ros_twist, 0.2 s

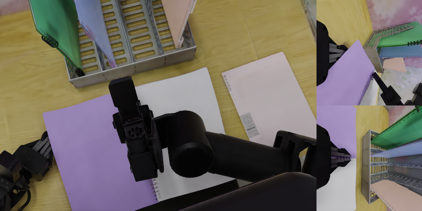R 329 48 79, 63 1 -78, 0 -100 -1, 7. L 323 245 23, 63 -68 -37, -73 -68 0, 0. Camera 154 27 839, 20 -6 -98, -28 -96 0

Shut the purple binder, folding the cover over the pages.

right_twist: {linear: {x: 0.025, y: -0.003, z: -0.134}, angular: {x: -0.01, y: 0.30, z: -0.03}}
right_gripper: {position: 0.000}
left_twist: {linear: {x: 0.002, y: 0.003, z: -0.002}, angular: {x: 0.00, y: 0.00, z: 0.00}}
left_gripper: {position: 0.000}
